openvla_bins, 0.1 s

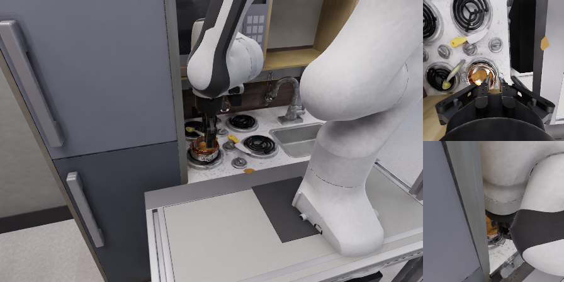R -8 -4 743, -2 82 58, 15 57 -81, 23. Camera 588, 0 -82 -57

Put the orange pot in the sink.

128 128 128 128 128 128 70
